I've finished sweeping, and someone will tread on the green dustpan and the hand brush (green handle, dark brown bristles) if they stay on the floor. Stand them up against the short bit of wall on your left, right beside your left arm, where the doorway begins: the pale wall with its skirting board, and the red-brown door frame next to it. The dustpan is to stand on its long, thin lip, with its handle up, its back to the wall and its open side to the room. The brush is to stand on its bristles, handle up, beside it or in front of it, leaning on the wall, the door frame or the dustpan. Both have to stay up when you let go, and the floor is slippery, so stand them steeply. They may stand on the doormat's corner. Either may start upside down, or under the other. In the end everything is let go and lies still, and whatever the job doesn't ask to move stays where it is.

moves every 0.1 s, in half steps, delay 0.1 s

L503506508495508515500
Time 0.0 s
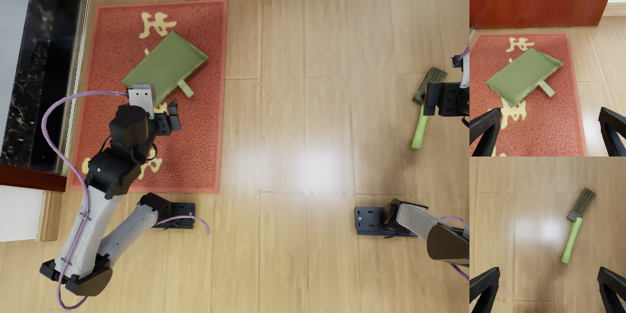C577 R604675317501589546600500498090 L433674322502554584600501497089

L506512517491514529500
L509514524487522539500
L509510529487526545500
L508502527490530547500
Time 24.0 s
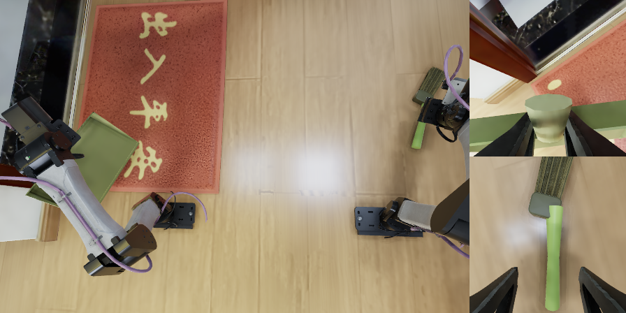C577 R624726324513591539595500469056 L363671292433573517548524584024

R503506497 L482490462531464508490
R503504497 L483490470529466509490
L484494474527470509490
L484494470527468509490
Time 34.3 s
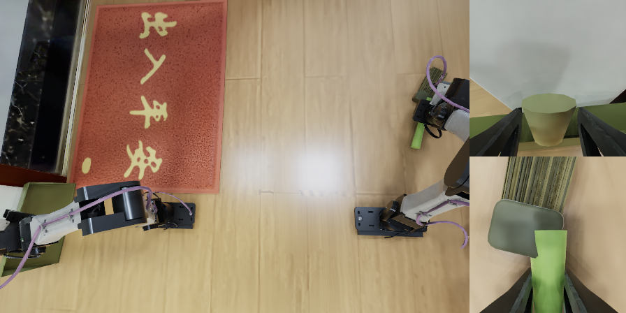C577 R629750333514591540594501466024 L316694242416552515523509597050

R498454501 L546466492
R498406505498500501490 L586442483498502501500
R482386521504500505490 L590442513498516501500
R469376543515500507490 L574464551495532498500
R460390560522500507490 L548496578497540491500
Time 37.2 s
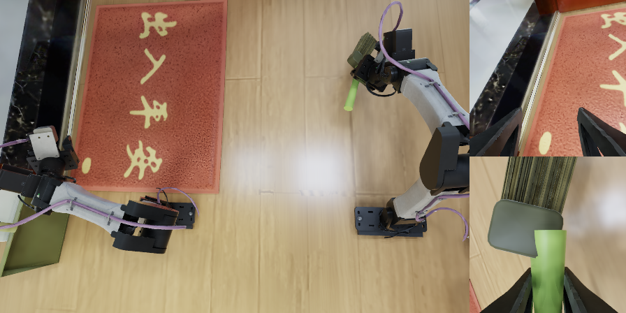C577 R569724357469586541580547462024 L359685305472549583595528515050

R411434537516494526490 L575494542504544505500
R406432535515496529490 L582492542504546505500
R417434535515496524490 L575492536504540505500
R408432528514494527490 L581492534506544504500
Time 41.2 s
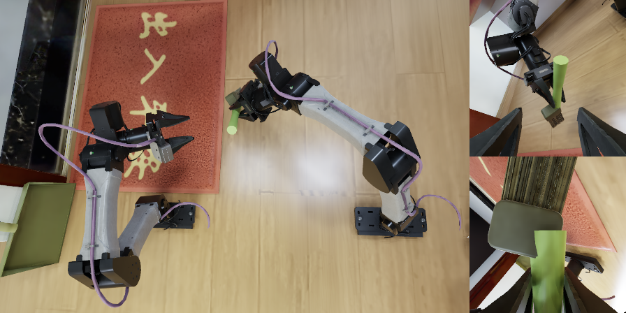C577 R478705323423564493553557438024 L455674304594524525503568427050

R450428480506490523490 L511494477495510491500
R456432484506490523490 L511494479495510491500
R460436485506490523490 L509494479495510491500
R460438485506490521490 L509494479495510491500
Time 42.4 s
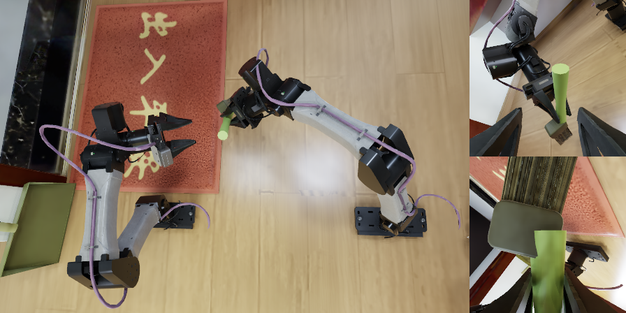C577 R472702318422561487553554435024 L457673301596520520501568427050

R474440499514492520490 L500502496
R478450499513494517490
R487464500509496512490
R497478503507498506490
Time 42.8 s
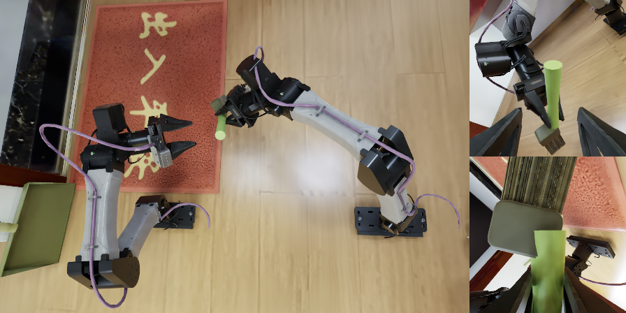C577 R468697317418555487550561439024 L457673300596520519501567425050

R501486502
R503490501
R503490503
R503492501
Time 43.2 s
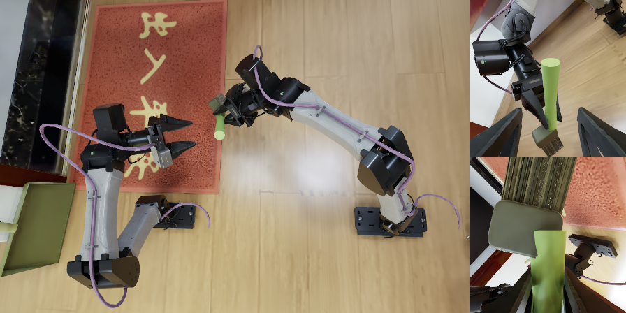C577 R468696317417555487550561439024 L457673300596520519501567425050

R503492501
R504494500
R503494501
R504494500
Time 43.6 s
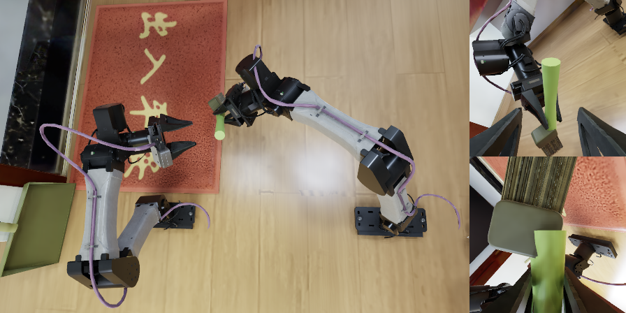C577 R468696318417555487550562440024 L457673300596520519501567425050

R503494501
R503496501
hold
R503502501
R503504501
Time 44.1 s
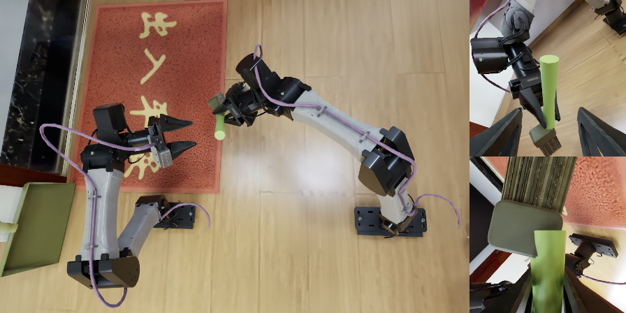C577 R468695317417554487550563440024 L457673300596520519501567425050

R503504501
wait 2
L529506509
L554512514
L567518520
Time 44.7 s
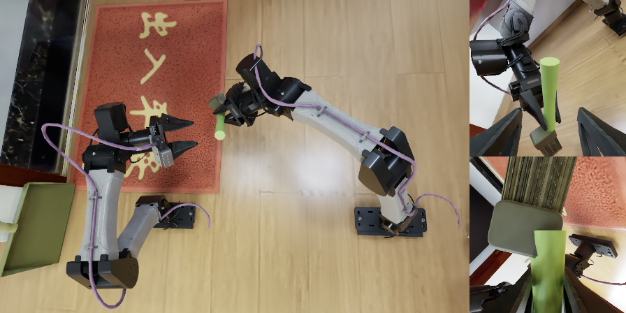C577 R468695318417555488550562440024 L462675299597520515498567426050

L556510537502490499500
L533500543504484499500
L526500542504484499500
L524502536502486499500
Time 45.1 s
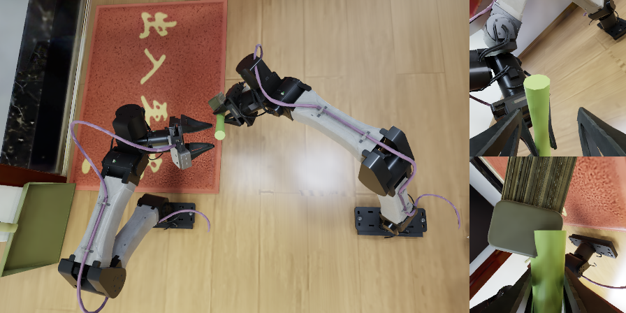C577 R468695318417555488550562440024 L469676301597520514497567426050

L528508528502488499500
L524508525502488499500
L519506523502488499500
L515506524502490499500
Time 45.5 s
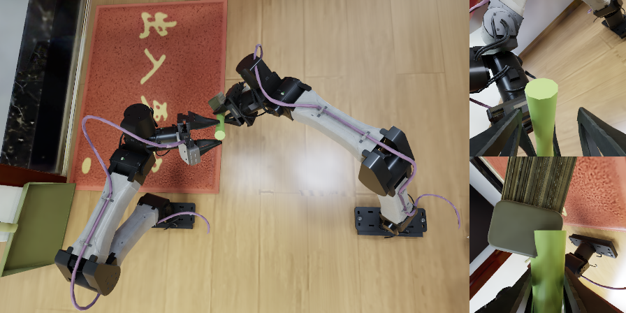C577 R468695318417555488550562440024 L474677302597520515498567426050

L515506522502490499500
L514510520502490499500
L513508517502492499500
L508506516502492499500
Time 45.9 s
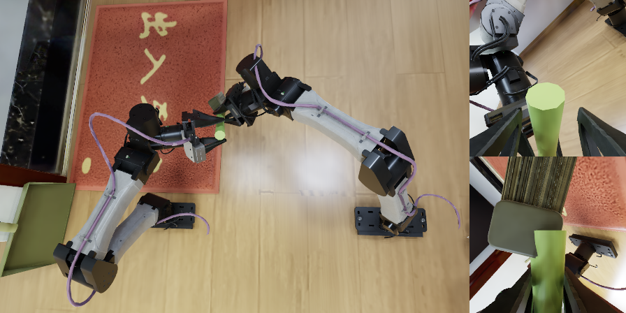C577 R468695318417555488550562440024 L477678303597520516498567426050

L503504514502492499500
L500502513502492499500
L500504511502492499500
L499504509502494499500
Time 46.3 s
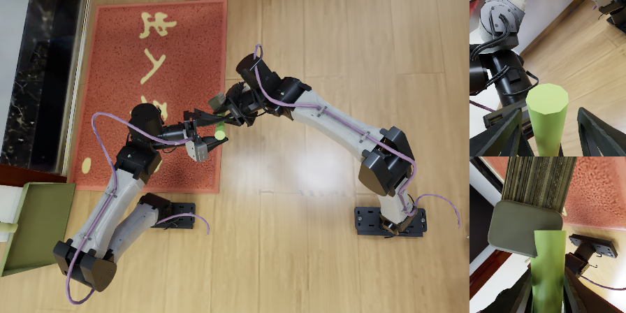C577 R468695318417555488550562440024 L477678304596520517499567426050

L499504509500494500500
L498502507
L500500504
hold
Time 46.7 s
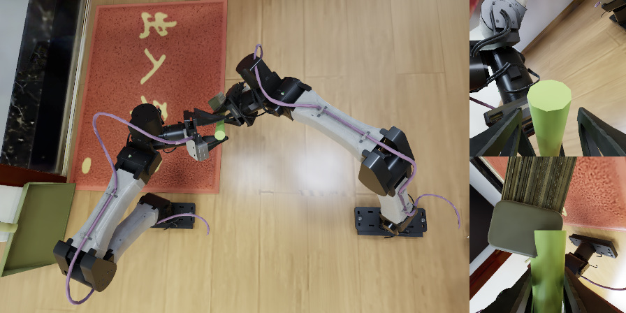C577 R468695318417555488550562440024 L477678305596520519501567426050

hold
hold
hold
L499498498502500499460
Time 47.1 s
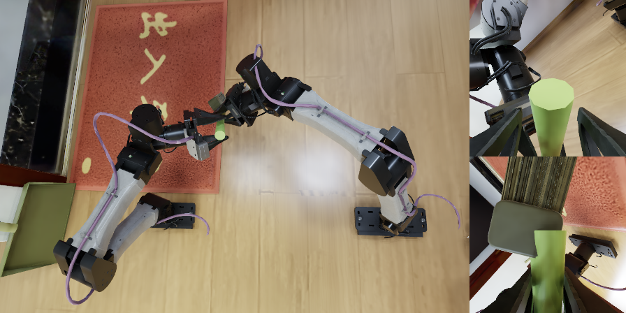C577 R468695317417555488550562440024 L477678305596520520501567426050

L499498498502500499460
L500500500500500500468
L500498500500500500478
L500498500500500500478
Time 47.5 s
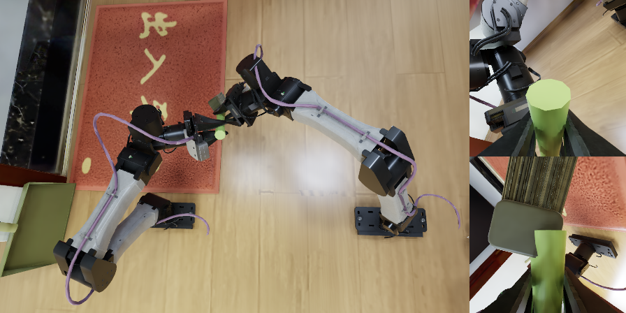C577 R468695317417555488550562440024 L477678305596520520501567426022

L500498500500500500478
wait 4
R500500500500500500531
R500500500500500500531
R500500500500500500526
hold
